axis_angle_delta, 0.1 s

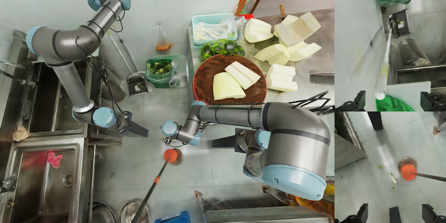R -26 54 18, -1 0 -100, -98 20 1, 87. L 705 648 193, 0 45 -89, -100 -4 -2, 88. Camera -107 -1 984, 24 11 -97, 15 -99 -8

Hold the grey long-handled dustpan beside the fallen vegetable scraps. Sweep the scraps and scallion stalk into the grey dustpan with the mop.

right position: -10.4 -2.6 -8.0; rotation: -0.14 -0.72 0.69 10.1
left position: 0.0 0.0 0.0; rotation: 0.34 0.80 0.49 0.1
